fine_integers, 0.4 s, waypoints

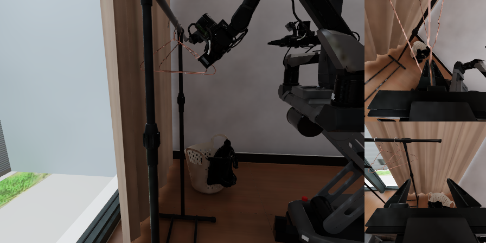R 122 -330 491, 100 3 -2, 3 -100 1, 87. L 439 171 379, 31 -88 -35, -66 -47 58, 4. Camera 360 1087 361, 20 -95 -24, -98 -20 -1
12243,-32968,49123,-22307,-405,-21898,8688,43853,17125,37859,19400,-5566,8100,447

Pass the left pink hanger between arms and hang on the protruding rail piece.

15192,-30918,53765,-21500,-526,-20137,7941,42814,16558,40565,19565,-5200,8599,0
